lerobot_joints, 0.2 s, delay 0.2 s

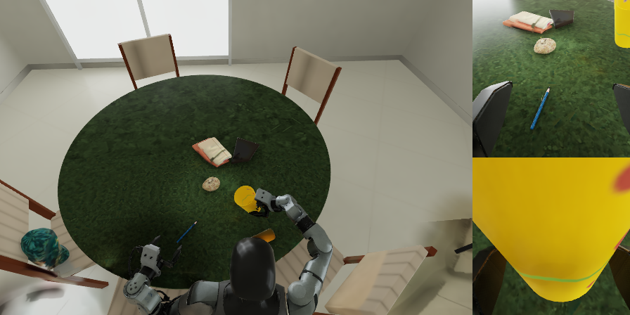R joints -88 -46 56 20 48 31 50, 372 -6 132, 22 73 -64, 97 -24 6, 73. L joints 8 45 99 -45 -34 85 -82, 152 292 220, 92 -30 -27, -31 -95 2, 82. Camera -93 56 1030, 63 3 -78, 8 -100 2
{"right_j1.pos": -88.3, "right_j2.pos": -46.1, "right_j3.pos": 56.3, "right_j4.pos": 20.3, "right_j5.pos": 47.9, "right_j6.pos": 31.4, "right_j7.pos": 49.9, "right_grip.pos": 90, "left_j1.pos": 8.2, "left_j2.pos": 44.5, "left_j3.pos": 99.1, "left_j4.pos": -45.5, "left_j5.pos": -34.2, "left_j6.pos": 85.0, "left_j7.pos": -81.8, "left_grip.pos": 100}

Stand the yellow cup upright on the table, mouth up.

{"right_j1.pos": -76.0, "right_j2.pos": -38.3, "right_j3.pos": 51.8, "right_j4.pos": 28.3, "right_j5.pos": 51.1, "right_j6.pos": 17.6, "right_j7.pos": 45.5, "right_grip.pos": 40, "left_j1.pos": 8.2, "left_j2.pos": 44.5, "left_j3.pos": 99.1, "left_j4.pos": -45.5, "left_j5.pos": -34.2, "left_j6.pos": 85.0, "left_j7.pos": -81.8, "left_grip.pos": 100}
